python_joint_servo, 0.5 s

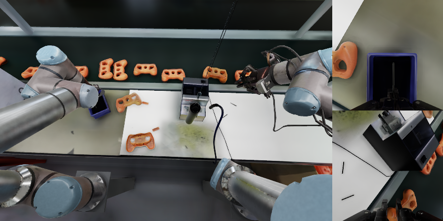R joints 61 -100 130 -126 -59 20, 475 -311 178, 34 39 -86, 64 57 51, 16. L joints 79 -89 129 -129 -90 -40, 425 403 78, 0 0 -100, -49 87 0, 3. Camera 78 -3 757, 40 3 -92, 4 -100 -2
right.servo_j([1.057, -1.739, 2.261, -2.201, -1.032, 0.351])
right.gripper.move(0.016)
left.servo_j([1.375, -1.554, 2.249, -2.258, -1.571, -0.696])
left.gripper.move(0.003)

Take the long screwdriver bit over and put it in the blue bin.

right.servo_j([1.310, -1.537, 2.369, -2.398, -1.547, 0.656])
left.servo_j([1.375, -1.553, 2.248, -2.258, -1.572, -0.694])
left.gripper.move(0.000)
